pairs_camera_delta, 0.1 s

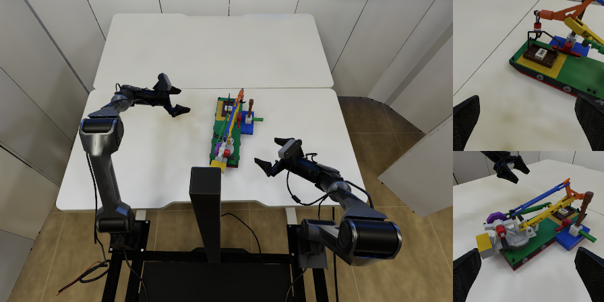R 141 -1 890, -69 -37 62, 68 -63 38, 99. L -178 -204 1063, 77 -4 64, 41 79 -45, 99. Camera 968, 2 -50 -87

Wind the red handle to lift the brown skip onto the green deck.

done
